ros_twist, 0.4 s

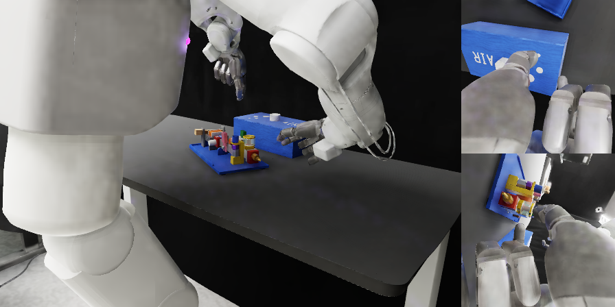R 370 -197 91, -35 87 -35, -85 -14 50, 24, tips -41 -83 195, -38 -113 194, -19 -80 97, 0 -82 92, 20 -87 81. L 549 94 153, -25 -18 -95, 74 60 -31, 45, tips -47 74 198, -45 127 199, -17 78 100, 1 80 93, 21 82 84. Camera -416 -699 347, 73 62 -30, 65 -76 0

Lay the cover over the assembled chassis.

right_twist: {linear: {x: 0.000, y: 0.000, z: 0.000}, angular: {x: 0.00, y: 0.00, z: 0.00}}
right_gripper: {position: 0.026}
right_thumb: {thumb_x: 0.000, thumb_y: 0.000, thumb_z: 0.000}
right_index: {index_x: 0.000, index_y: 0.000, index_z: 0.000}
right_middle: {middle_x: 0.000, middle_y: 0.000, middle_z: 0.000}
right_ring: {ring_x: 0.000, ring_y: 0.000, ring_z: 0.000}
right_little: {little_x: 0.000, little_y: 0.000, little_z: 0.000}
left_twist: {linear: {x: 0.085, y: -0.102, z: -0.020}, angular: {x: -0.26, y: -0.43, z: -0.60}}
left_gripper: {position: 0.046}
left_thumb: {thumb_x: 0.000, thumb_y: 0.000, thumb_z: 0.000}
left_index: {index_x: 0.000, index_y: 0.000, index_z: 0.000}
left_middle: {middle_x: 0.000, middle_y: 0.000, middle_z: 0.000}
left_ring: {ring_x: 0.000, ring_y: 0.000, ring_z: 0.000}
left_little: {little_x: 0.000, little_y: 0.000, little_z: 0.000}
